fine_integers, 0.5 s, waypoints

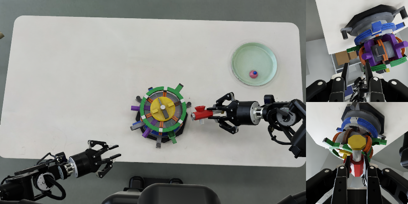R 355 -159 226, 9 72 -68, -92 -20 -33, 27. L 215 164 148, 40 -80 -45, 91 29 29, 30. Camera 140 29 1358, 21 1 -98, 5 -100 0
35546,-15852,22647,-19478,13614,4827,2728,21544,16417,14844,13676,15577,-4785,2992

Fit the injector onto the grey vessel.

36124,-17324,18647,-19222,16778,5113,0,22806,11476,11844,12264,18121,-5638,3048
